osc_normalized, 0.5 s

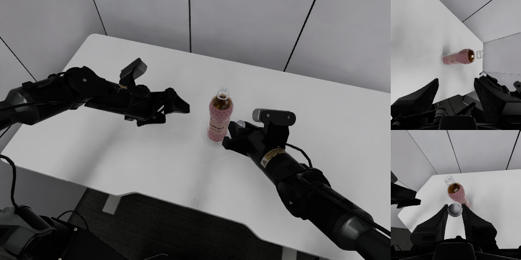R 332 -54 203, 70 55 -46, 42 -83 -36, 29. L 322 106 208, 41 -61 -68, 7 -72 69, 78. Camera 20 -39 696, 48 14 -86, 28 -96 0

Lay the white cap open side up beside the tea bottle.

[0.128, -0.133, -0.358, -0.363, 0.377, -0.048, 1.00, 0.042, 0.152, -0.114, 0.392, -0.368, -0.072, -0.83]
